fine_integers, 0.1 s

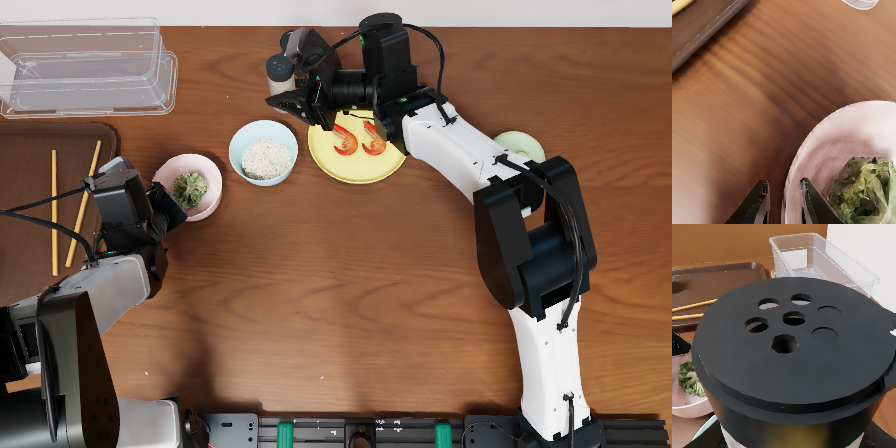R 495 127 171, 18 95 -26, 98 -19 -3, 37. L 367 341 49, 68 24 -69, 51 -83 22, 14. Camera 61 35 790, 34 0 -94, 1 -100 0
49517,12669,17137,-15673,-12641,-11746,3709,36704,34103,4907,-27243,-9073,-12338,1410

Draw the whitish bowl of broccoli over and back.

49527,12652,17135,-15683,-12625,-11738,0,36719,34082,4927,-27243,-9079,-12323,738
